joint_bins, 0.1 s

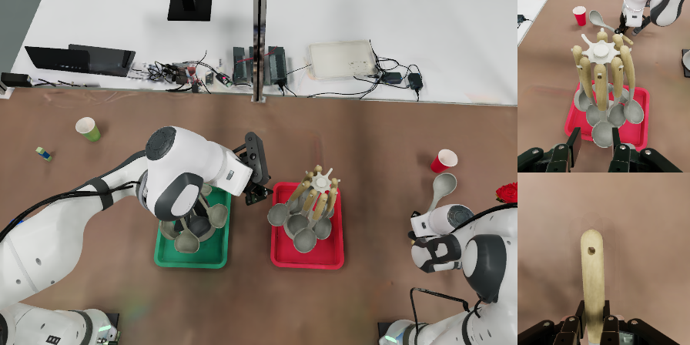R joints 37 13 -53 -164 -23 187 -138, 399 -636 44, 22 -18 -96, 53 85 -3, 21. L joints -12 -6 -42 -113 -27 139 43, 368 -37 447, 13 -58 -81, -98 -18 -2, 37. Camera 25 -16 1267, 42 0 -91, 4 -100 2

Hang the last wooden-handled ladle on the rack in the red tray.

122 126 140 131 132 122 127 1 128 128 128 128 128 128 128 108
